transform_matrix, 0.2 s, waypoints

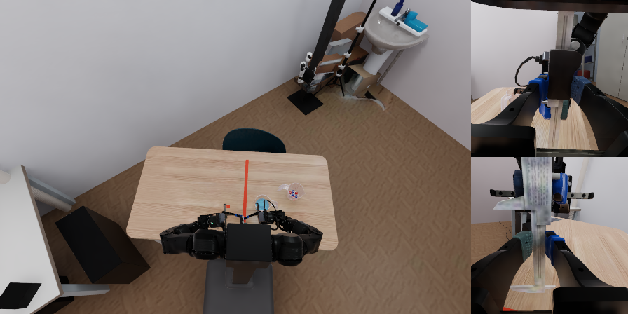R 153 5 183, -14 99 6, 98 13 14, 16. L 143 28 237, 9 -96 26, -98 -12 -13, 29. Camera -121 39 1347, 47 2 -88, 5 -100 0
right matrix: -0.131 0.982 -0.139 0.153 -0.079 0.129 0.988 0.005 0.988 0.141 0.061 0.183; gripper: 0.016
left matrix: -0.153 -0.984 0.088 0.143 0.243 -0.124 -0.962 0.028 0.958 -0.126 0.258 0.237; gripper: 0.029

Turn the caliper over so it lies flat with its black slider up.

right matrix: -0.131 0.982 -0.139 0.153 -0.081 0.129 0.988 0.005 0.988 0.141 0.063 0.183; gripper: 0.036
left gripper: 0.000
